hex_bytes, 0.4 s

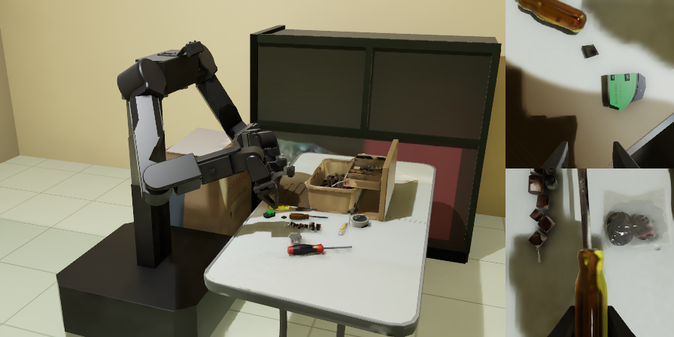R 71 707 1606, 39 92 -2, -10 2 -100, 21. L 71 729 1801, 17 94 -28, -86 0 -51, 29. Camera 818, 0 34 94, 100 0 0

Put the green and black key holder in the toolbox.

80790A70C7E18067E6DBE8BE8E387D8007F47AF8B2
